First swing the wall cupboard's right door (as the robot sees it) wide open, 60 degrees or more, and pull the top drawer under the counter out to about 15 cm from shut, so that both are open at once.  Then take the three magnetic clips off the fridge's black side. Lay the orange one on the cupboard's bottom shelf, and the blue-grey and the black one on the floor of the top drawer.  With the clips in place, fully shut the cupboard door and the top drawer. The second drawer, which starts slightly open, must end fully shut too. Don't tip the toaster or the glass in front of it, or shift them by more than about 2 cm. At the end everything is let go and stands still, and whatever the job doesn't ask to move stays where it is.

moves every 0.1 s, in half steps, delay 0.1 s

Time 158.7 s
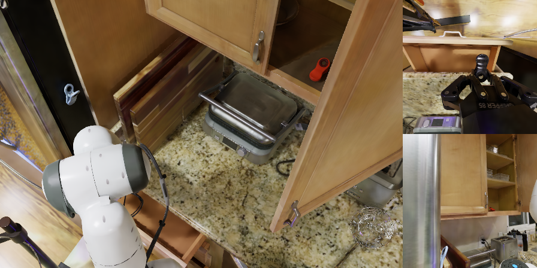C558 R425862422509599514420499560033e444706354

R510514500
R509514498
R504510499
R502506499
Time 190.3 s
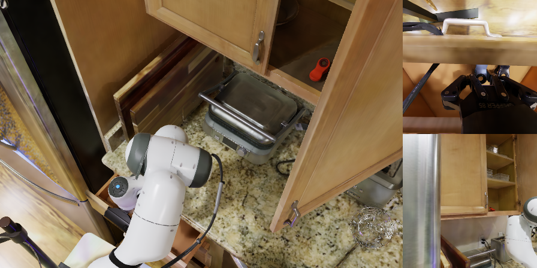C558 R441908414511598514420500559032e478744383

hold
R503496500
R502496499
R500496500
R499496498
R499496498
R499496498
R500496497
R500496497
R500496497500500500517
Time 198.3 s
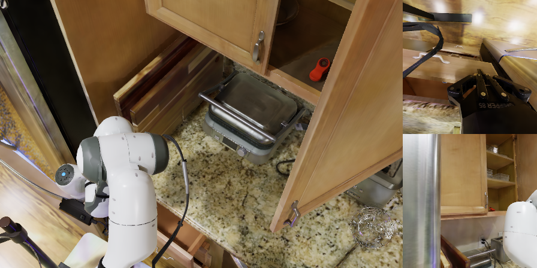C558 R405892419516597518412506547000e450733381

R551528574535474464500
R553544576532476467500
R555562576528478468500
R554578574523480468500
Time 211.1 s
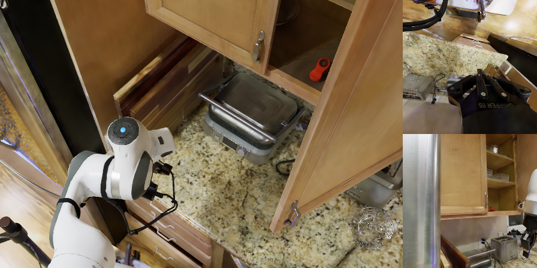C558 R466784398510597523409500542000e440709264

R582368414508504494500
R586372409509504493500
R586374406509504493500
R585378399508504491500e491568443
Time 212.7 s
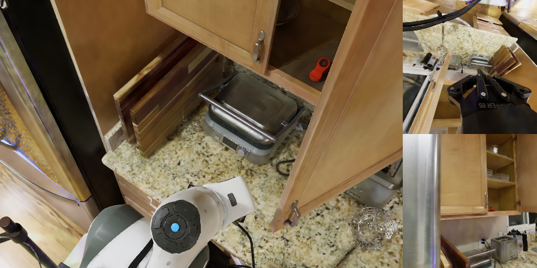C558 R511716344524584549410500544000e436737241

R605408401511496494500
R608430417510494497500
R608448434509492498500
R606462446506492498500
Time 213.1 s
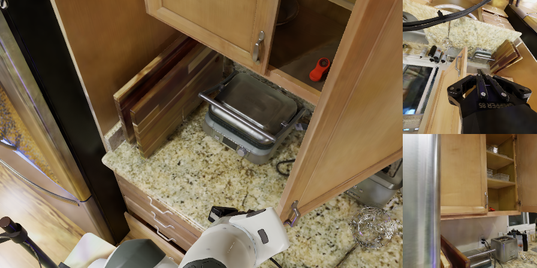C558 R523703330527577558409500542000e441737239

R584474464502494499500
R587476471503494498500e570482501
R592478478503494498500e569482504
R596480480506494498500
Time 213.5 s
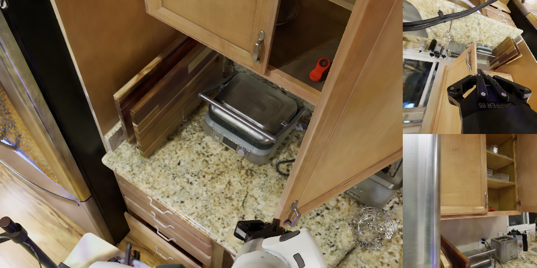C558 R532699325525573563407500538000e447737238

R588484486504496499500
R577488503
R564494516
R556496525494504499500
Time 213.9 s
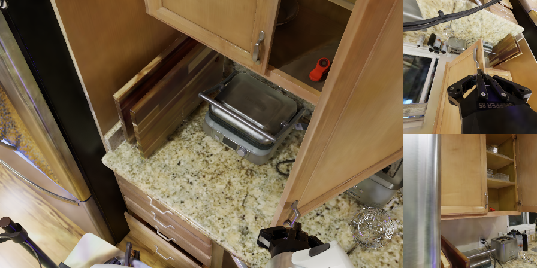C558 R542696323523569569406499533000e455737237

R551500526493504501500
R550502521493504501500
R548504518493504501500
R547504514493504501500
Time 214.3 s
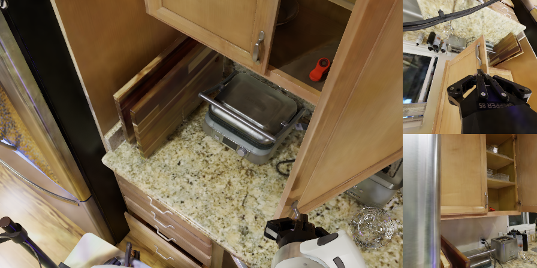C558 R544695326523569569405499532000e457736238

R545504515494504502500
R545502515496506501500
R542502510496506501500
R538504506494506502500
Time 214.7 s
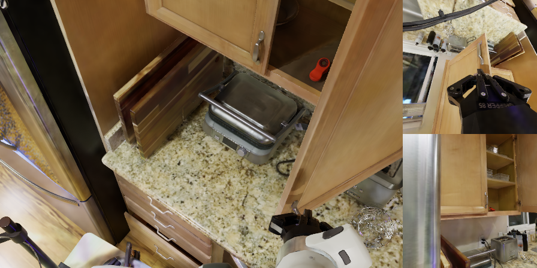C558 R547695328523569569405500532000e459734239

R532504502494504502500
R531504501494504502500
R531504501494504502500
R531506501494504502500
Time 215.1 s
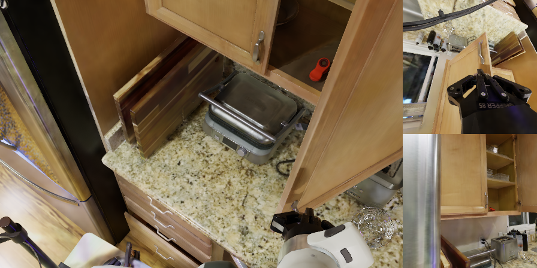C558 R548695329524569569406500533000e459733240

R527506502494504502500
R517504502
R508500501
hold
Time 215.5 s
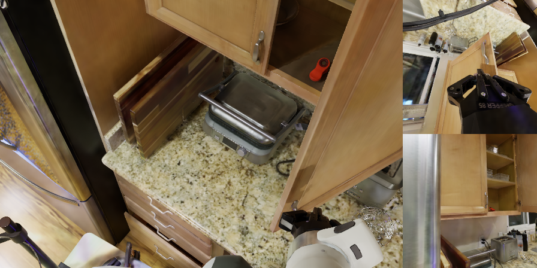C558 R551696329524570567406500534000e461732241

R496500495
R493504495
R493504495
R495504497
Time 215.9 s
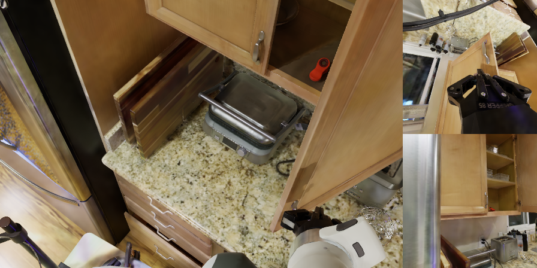C558 R552695329524571566406500534000e461731241

R495502497
R496502498
R496502498
R494502499
R494502499
R496502501
R494502502
R494502502
R497502502
R497502502
R497502502
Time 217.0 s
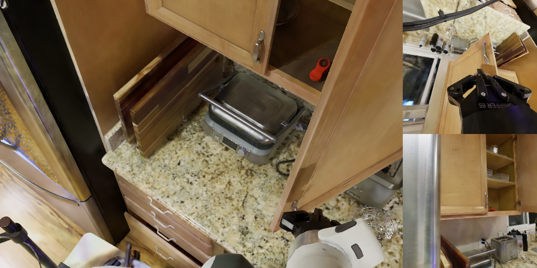C558 R551695329524571566406500535000e461731241

hold
hold
hold
hold
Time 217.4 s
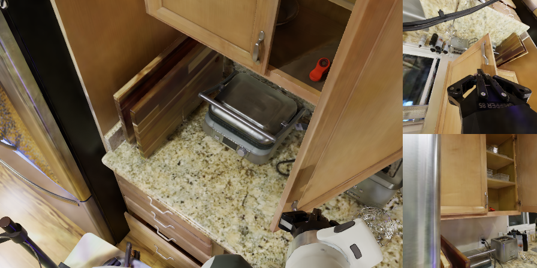C558 R551696329524571566406500534000e461732241

hold
R492500519
R482500538
R472498555
R469496563
R467496567504502499500
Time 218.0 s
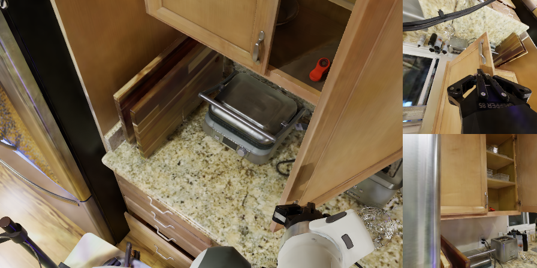C558 R548696333524572565406500535000e461731241

R466496570504504499500
R463498578
R457498588503506500500
R464498577501506502500
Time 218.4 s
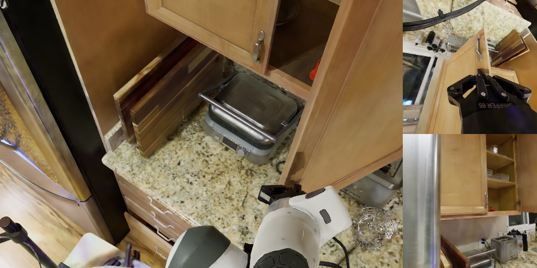C558 R542696343526571565407501536000e460731241

R468498582501506502500
R473498585501508502500
R478498584501508502500
R480498590500508503500
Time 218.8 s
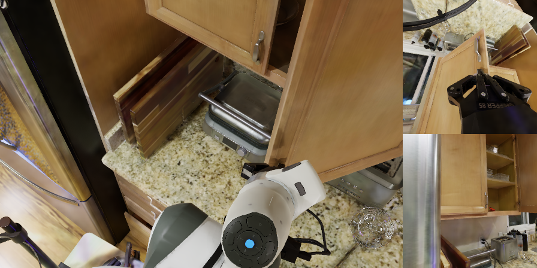C558 R536696354528570565408501539000e459729243

R482498596500508503500
R487496592500508503500
R489496598500508503500
R491496602500508503500e503446546
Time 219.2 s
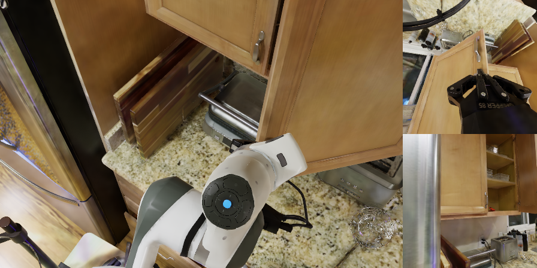C558 R532696366530571564409501542000e458724246

R494496595501508502500e505448547
R497496599501508502500
R500494602501508502500
R503494597501506502500
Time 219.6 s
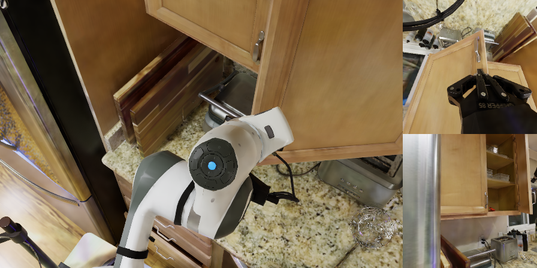C558 R529697379533571563411501545000e458718251

R507492602501506502500
R510490605501508502500
R513488600500508503500
R518484603498508501500
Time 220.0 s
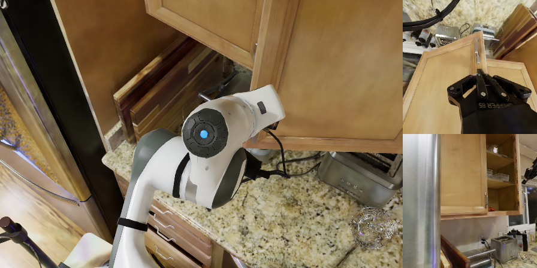C558 R528698392534570562412500548000e460712258

R524482607500508500500
R525480602500508500500
R528480606500508500500
R532480607500508500500
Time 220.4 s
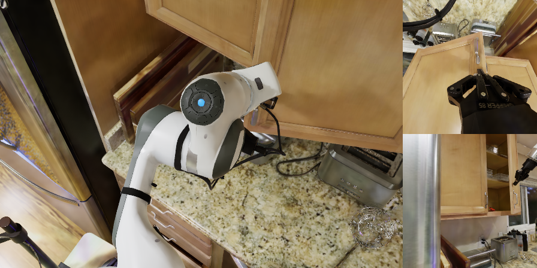C558 R530698405536571561414500551000e461705267

R533480602500508500500
R538482605500508500500
R543482609501508502500
R544482603501506502500
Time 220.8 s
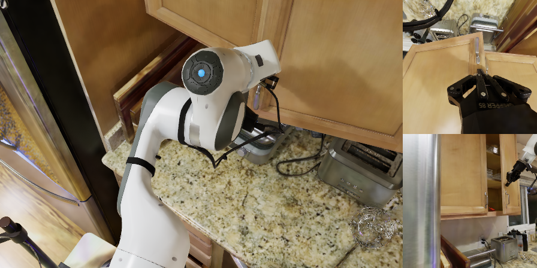C558 R532698416538571559415501553000e462700277

R548482605501506502500
R550482604501506502500
R542480582501506502500
R540480576501506502500
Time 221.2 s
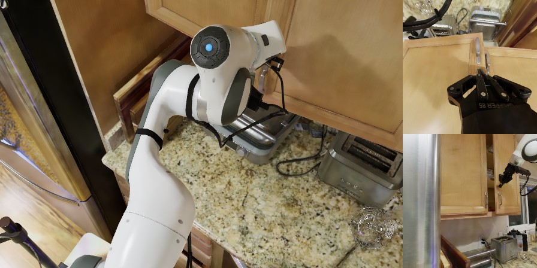C558 R537698430540571558417501556000e464695290

R539480568
R532480553
R531482552
R530484550503502500500
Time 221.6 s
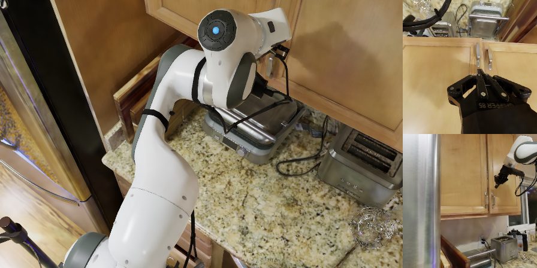C558 R540698437541571557419501558000e465694298

R529484549
R524484543
R521484539
R520484538
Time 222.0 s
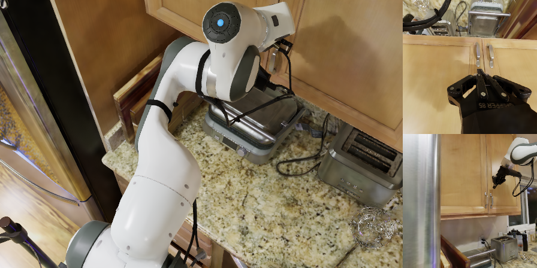C558 R543698441542571556419500559000e466693303

R522484537502500499500
R522486537
R522486537
R520486535
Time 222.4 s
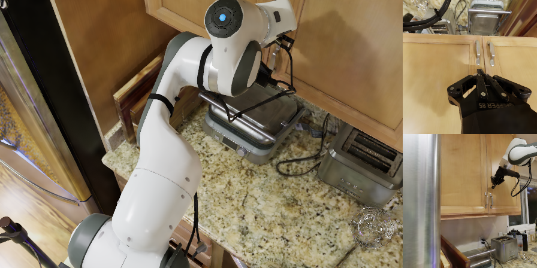C558 R544697444542571556420500560000e466693306

R517486530
R516486526
R512486521
R511486520
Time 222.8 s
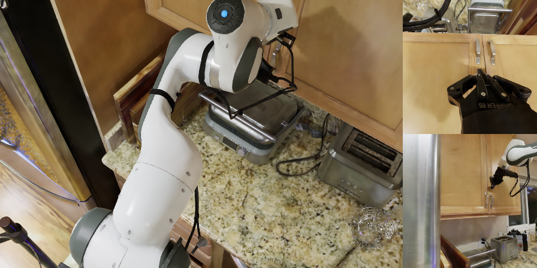C558 R545697445543571556421500561000e466693309

R509486518
R511486517
R510490515
R507494512
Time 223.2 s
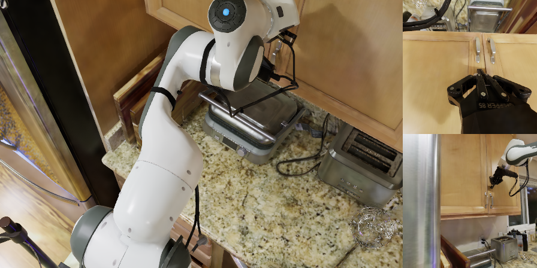C558 R546697446542571557420500560000e466693310

R503496508
R501498504
R501498504
R501498504
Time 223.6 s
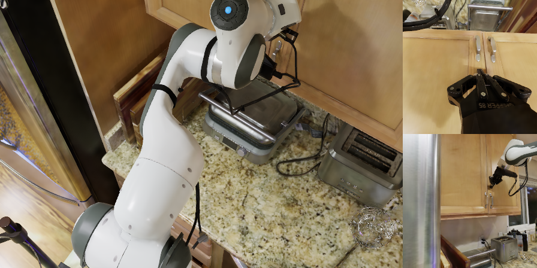C558 R546696447542571557419500559000e467693311

R501498504
R501498504
R501498504
R501498504
R501498504
R501498504
R501498504
R484496480
R467494455
R459494446
R445494421500502500537
R438502406498504501537
R437508402497504502534
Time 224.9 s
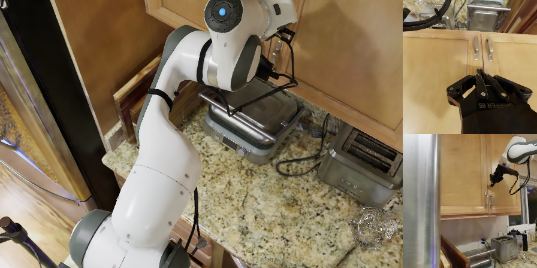C558 R543693444542570558419500558007e466693307

R450514417497504502524
R456516425498504501540
R465520433497506500540
R466520438497506500540
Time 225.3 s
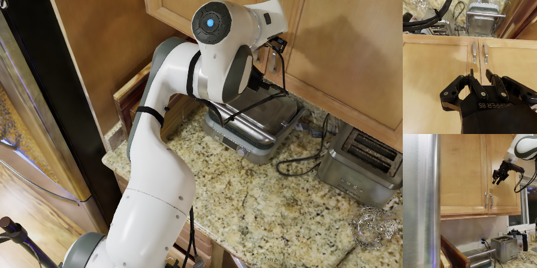C558 R537691437541570559418499558043e465694298

R468518441497506500536
R471518444496506498527
R475516446496506498518
R476518447496506498510
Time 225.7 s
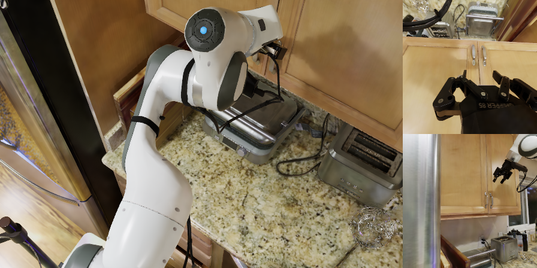C558 R534691433540570559418499557079e464695293

R477516449497506500500
R479516451497508500500
R481516457496508498500
R484518461496508498500
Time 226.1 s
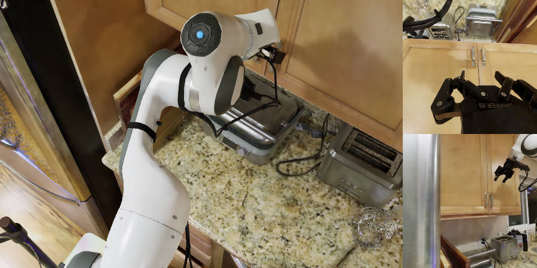C558 R532691430540570559418498557084e464695291

R487518464496508498500
R489518468496508498500
R491518466496508498500
R491518466496506498500
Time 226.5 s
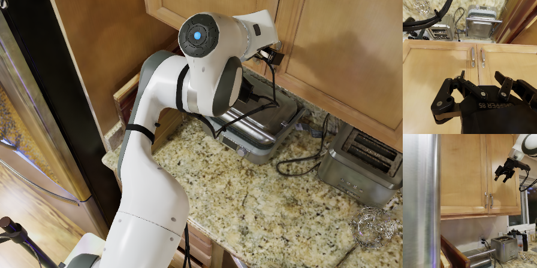C558 R531691429540570559418499558084e463695290

R490514472
R491510479
R496506488
R499504496
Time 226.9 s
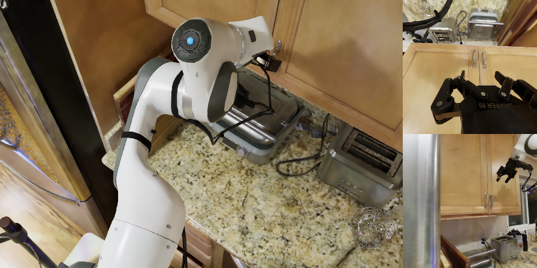C558 R530693426542571557420500559084e462696287

hold
R502500506
R503498508
R503498508
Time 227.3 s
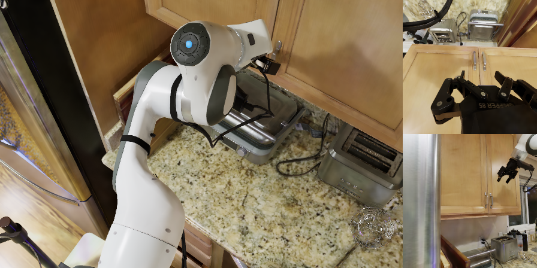C558 R530694425542571557420500559084e462696286

R503498508
R503496508
R503496508
R503496508
R504496505
R504494505
R504492505
R502494503
